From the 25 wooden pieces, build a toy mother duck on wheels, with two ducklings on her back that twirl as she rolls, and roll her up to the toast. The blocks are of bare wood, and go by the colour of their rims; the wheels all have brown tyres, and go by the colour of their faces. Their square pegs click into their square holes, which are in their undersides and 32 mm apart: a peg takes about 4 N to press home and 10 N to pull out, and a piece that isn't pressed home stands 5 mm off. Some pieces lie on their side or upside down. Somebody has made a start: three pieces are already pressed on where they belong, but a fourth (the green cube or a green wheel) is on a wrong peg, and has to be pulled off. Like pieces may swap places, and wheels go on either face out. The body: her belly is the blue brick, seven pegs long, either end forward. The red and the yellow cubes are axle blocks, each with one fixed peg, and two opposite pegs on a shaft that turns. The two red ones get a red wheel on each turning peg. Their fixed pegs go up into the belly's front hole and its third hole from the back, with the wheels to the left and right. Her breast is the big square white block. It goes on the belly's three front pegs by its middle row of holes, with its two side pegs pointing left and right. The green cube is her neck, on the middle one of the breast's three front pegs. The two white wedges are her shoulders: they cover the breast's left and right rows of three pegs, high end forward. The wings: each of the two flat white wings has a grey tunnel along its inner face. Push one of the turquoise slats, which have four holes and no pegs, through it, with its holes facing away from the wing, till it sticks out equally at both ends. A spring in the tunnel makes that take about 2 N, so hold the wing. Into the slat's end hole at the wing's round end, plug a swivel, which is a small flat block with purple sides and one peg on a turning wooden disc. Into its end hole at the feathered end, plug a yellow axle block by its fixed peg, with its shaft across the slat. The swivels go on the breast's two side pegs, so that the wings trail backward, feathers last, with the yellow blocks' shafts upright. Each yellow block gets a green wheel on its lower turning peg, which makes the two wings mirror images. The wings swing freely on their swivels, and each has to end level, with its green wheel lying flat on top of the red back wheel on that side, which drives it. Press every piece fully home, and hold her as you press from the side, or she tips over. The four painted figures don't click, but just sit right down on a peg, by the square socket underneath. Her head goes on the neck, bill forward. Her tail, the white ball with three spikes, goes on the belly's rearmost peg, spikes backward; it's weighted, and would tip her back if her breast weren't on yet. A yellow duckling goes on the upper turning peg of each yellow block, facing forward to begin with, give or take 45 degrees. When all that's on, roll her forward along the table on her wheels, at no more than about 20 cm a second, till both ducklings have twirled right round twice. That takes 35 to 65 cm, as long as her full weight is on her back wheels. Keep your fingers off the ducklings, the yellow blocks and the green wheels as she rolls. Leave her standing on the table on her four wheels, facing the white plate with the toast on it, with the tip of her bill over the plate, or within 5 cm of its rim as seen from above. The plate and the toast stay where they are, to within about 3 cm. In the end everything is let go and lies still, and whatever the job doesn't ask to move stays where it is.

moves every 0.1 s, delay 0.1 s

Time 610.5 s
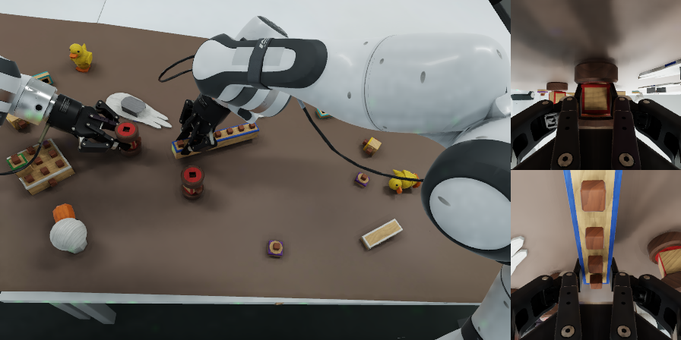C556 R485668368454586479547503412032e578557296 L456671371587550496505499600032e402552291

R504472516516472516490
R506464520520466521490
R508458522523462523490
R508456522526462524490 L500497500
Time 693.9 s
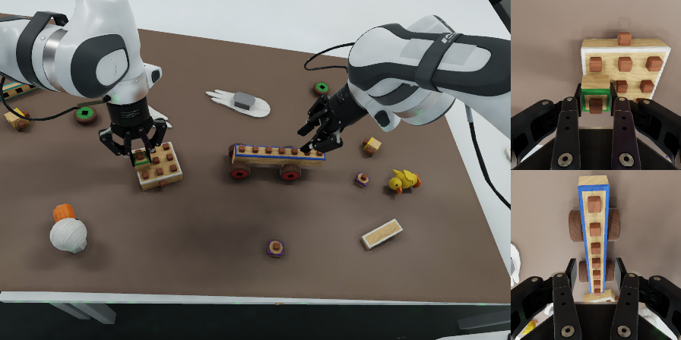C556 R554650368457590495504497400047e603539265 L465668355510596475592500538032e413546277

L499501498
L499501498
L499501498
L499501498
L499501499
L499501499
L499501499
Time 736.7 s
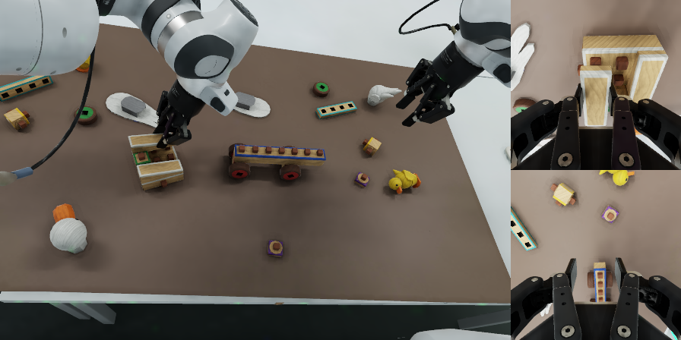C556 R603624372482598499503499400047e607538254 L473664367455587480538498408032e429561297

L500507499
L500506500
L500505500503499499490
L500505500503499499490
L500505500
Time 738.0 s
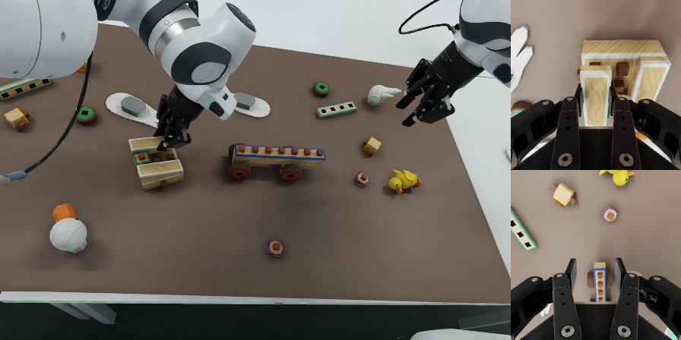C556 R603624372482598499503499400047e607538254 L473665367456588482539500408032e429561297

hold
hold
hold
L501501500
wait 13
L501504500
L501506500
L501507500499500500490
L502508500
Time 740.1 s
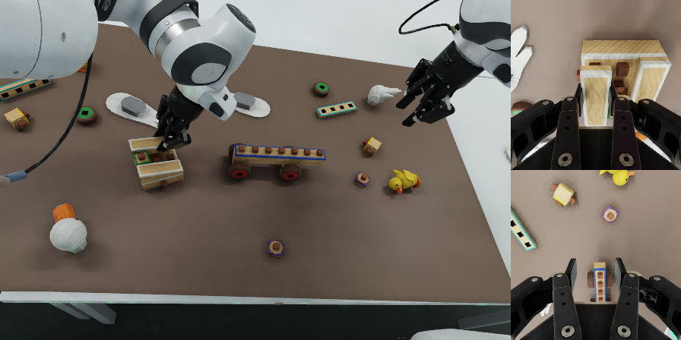C556 R603624372482598499503499400047e607538254 L473666367456588481539500408032e429561297

L502506501
L502506500
L502505501
L502503501
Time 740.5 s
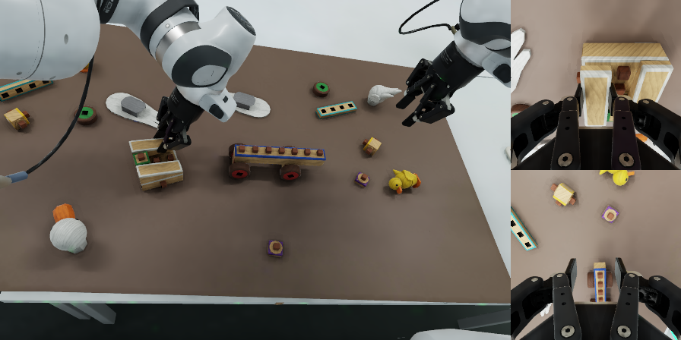C556 R603624372482598499503499400047e607538254 L473668367455588481538500408032e429561297

L501501501
L501501501
L501501501
L501501501
L501501501
L501501501
L501501501
L501501501
L501501501
L501501501
L501501501
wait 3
L501505500
L501508500
L502514499500499499490
L503520499499499498490
L504525499
L504530499499499497490
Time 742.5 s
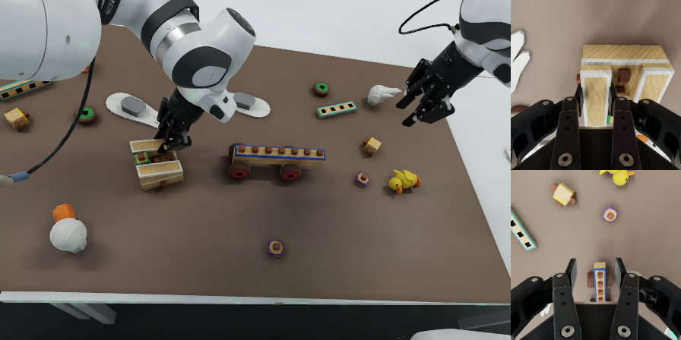C556 R603624372482598499503499400047e607538254 L473668367456588481539500408032e429562298

L504528499
L505532499499499497490
L505536499499499497490
L506539499499499496490
L506539499499499496490
L507542499499499496490
L507545499499499496490
L508548499499499495490
L508550499499499495490
L508550499499499495490
L500500500500500500490
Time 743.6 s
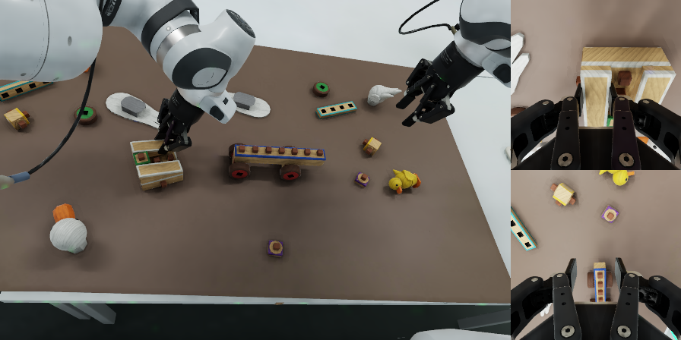C556 R603624372482598499503499400047e607538254 L473669367456588481539500408032e429562298

L500500500
L500499500
hold
L500500499
L500502499
L501507499500500499490
L502513499
L503518499500499498490
L504523499
L505529499500499497490
L506534499499499497490
L506534499499499496490
L506538499499499496490
L507542498499499496490
L507545498499499496490
L507545498499499496490
L508547498499499495490
L508550498499499495490
L509553498499499495490
L509555498499499495490
L509555498499499495490
L509555498499499495490
L509555498499499495490
L509555498499499495490
L509555498499499495490
L509555498499499495490
L509555498499499495490
L509555498499499495490
L508548499499499495490
L507541499499499496490
L506534499499499497490
L505527499
L504520499500500498490
L502513499
L501506499500500499490
L500499500500500500490
L500499500500500500514
L500499500500500500508
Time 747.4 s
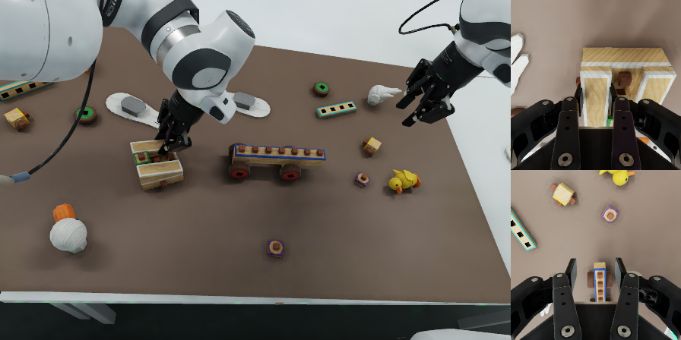C556 R603624372482598499503499400047e607538254 L473669367456588481539500408032e429562298

L500499500500500500508
hold
L499498498
L499497498
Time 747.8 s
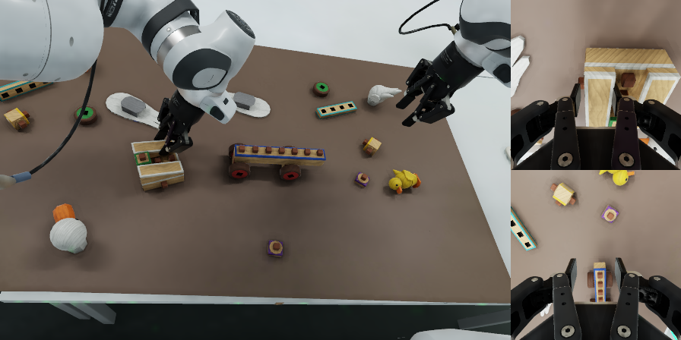C556 R603624372482598499503499400047e607538254 L474670367456588481539499408039e429562299

L499497498
L499497498
L499497498
L499497498
L499497498
L499497498
L499497498
L499497498
L499497498
L498498498
L498499498
L497499498
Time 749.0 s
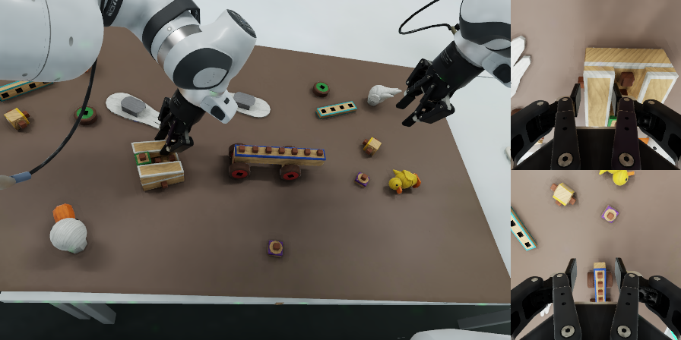C556 R603624372482598499503499400047e607538254 L474669367456588481539500408039e429562298

L497500498
L498500499
L498501499
hold
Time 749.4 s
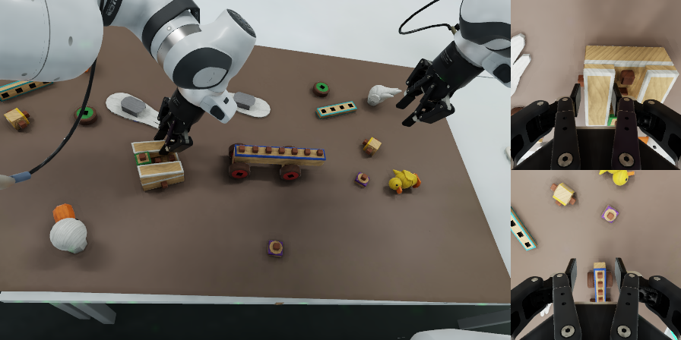C556 R603624372482598499503499400047e607538254 L474669367456588481539500408039e429562298

hold
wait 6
L503497501
L505493502
L509482503
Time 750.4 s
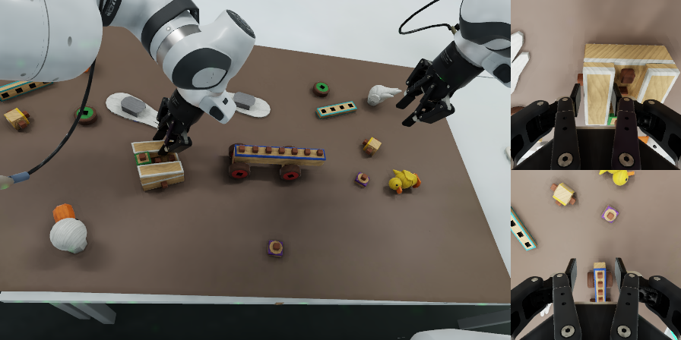C556 R603624372482598499503499400047e607538254 L473669367455588481539500408039e429562298

L513472505
L513466503497509495523
L512466500494518491523
L504476493489534484528
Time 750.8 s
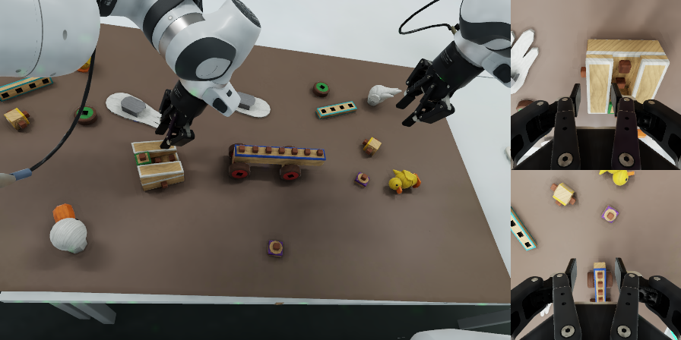C556 R603624372482598499503499400047e607538254 L476661368457589484533499405052e428559295

L496486487486546478516
L488497482487555475505
L482502478488560473500
L480503476492560476500
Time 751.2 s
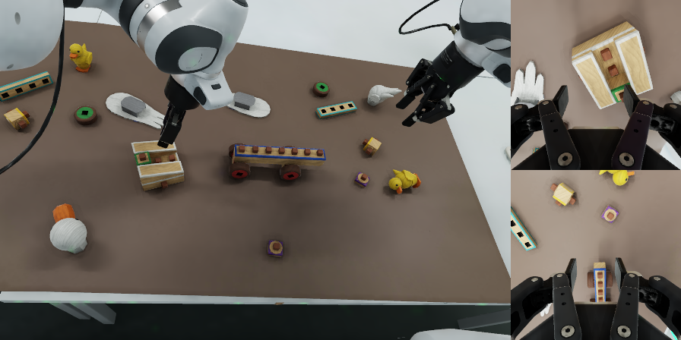C556 R603624372482598499503499400047e607538254 L476658365472595489480483404068e422552287

L484502480496546483500
L486501480499545484500
L493500485500534488500
L494501486501538487500
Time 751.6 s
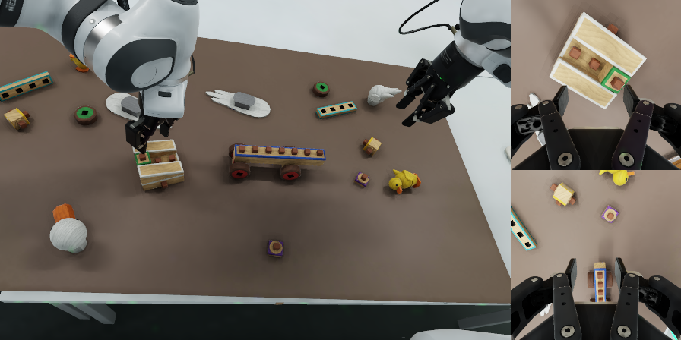C556 R603624372482598499503499400047e607538254 L471658360486599495436487425068e416545274

L494501487502543485500
L495501489502538487500
L494500491503529490500
L496504495503518495500
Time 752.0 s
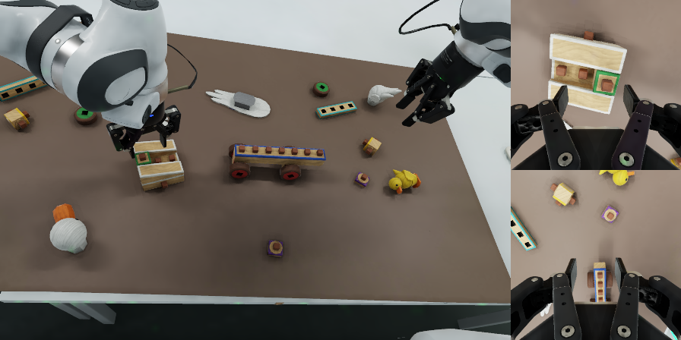C556 R603624372482598499503499400047e607538254 L468660356497600498412497453068e414543266

L501509498502510497500
L503516501501505498500
L505521502500504498500
L506520504500503498500
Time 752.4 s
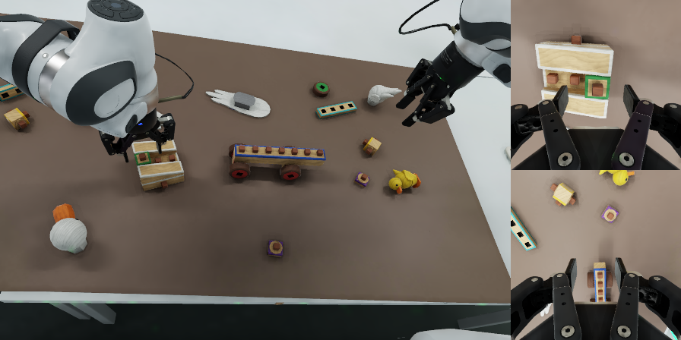C556 R603624372482598499503499400047e607538254 L467663355498600500409499458068e414542264

L507518506500503498500
L507513507500503498500
L507508507500503499500
L507505508500503499500
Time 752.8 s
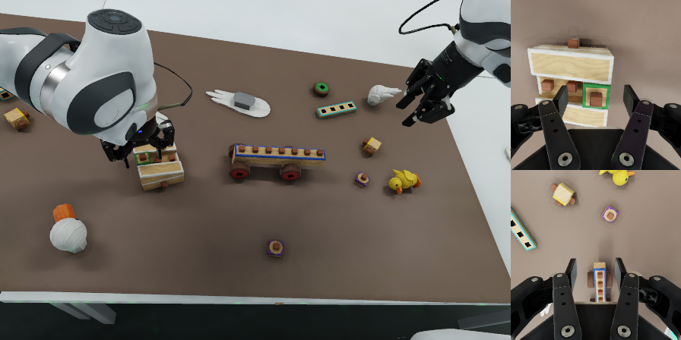C556 R603624372482598499503499400047e607538254 L467666354499600499409499458068e414542265

L506503508501503499500
L506503508501503499500
L506503508501503499500
L505503507500503499500
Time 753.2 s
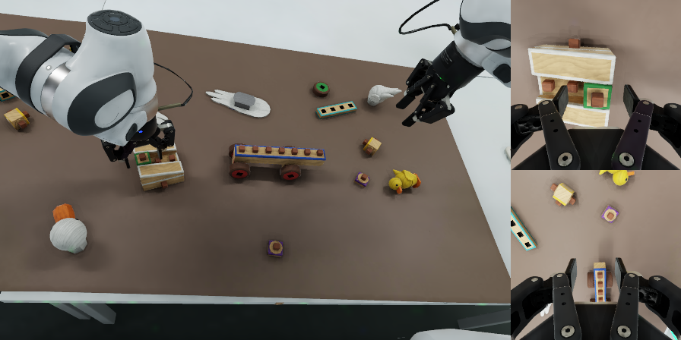C556 R603624372482598499503499400047e607538254 L467666355500600500409500459068e414542266

L504503506
L504501505
L503500504
L501499503
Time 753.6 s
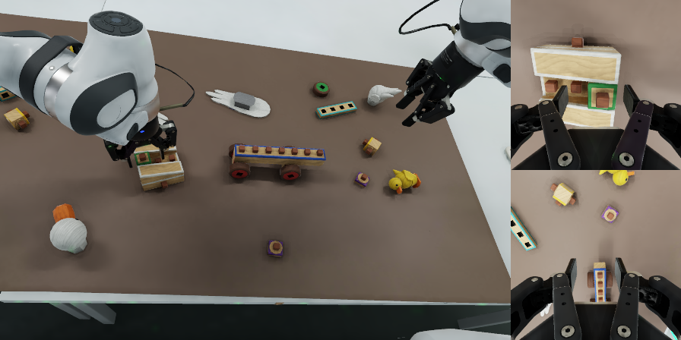C556 R603624372482598499503499400047e607538254 L469667356501600500408501461068e414543267

hold
L498499500
L498499499
L499499498
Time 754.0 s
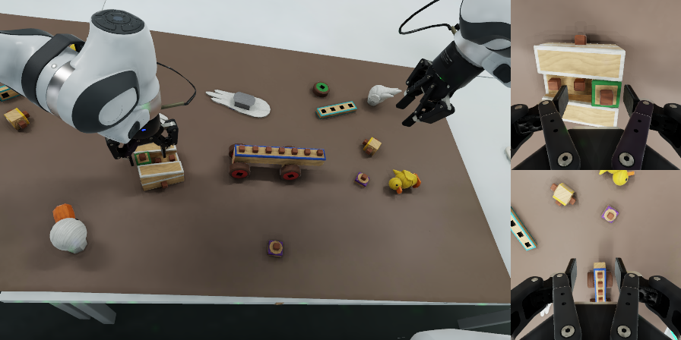C556 R603624372482598499503499400047e607538254 L469667357501600500408501461068e414543268

L499499498
L499499498
L499499498
L498499498
L498499498
L498499498
L499499498
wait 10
